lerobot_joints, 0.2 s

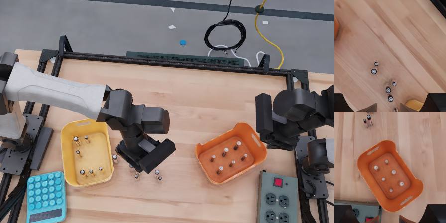R joints -7 55 60 -68 0 0, 6 -280 194, 1 46 -89, 100 -3 0, 33. L joints 4 107 88 -56 20 36, -49 82 128, -35 -24 -91, -74 67 11, 38. Camera -307 -7 967, 44 1 -90, 7 -100 2
{"right_j1.pos": -7.3, "right_j2.pos": 55.4, "right_j3.pos": 60.5, "right_j4.pos": -68.1, "right_j5.pos": -0.3, "right_j6.pos": -0.3, "right_grip.pos": 44, "left_j1.pos": 4.0, "left_j2.pos": 107.0, "left_j3.pos": 88.4, "left_j4.pos": -56.0, "left_j5.pos": 19.8, "left_j6.pos": 35.8, "left_grip.pos": 52}

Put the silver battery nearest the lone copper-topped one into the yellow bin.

{"right_j1.pos": -7.3, "right_j2.pos": 55.4, "right_j3.pos": 60.5, "right_j4.pos": -68.1, "right_j5.pos": -0.3, "right_j6.pos": -0.3, "right_grip.pos": 43, "left_j1.pos": 4.7, "left_j2.pos": 112.2, "left_j3.pos": 92.7, "left_j4.pos": -52.8, "left_j5.pos": 25.2, "left_j6.pos": 45.9, "left_grip.pos": 53}
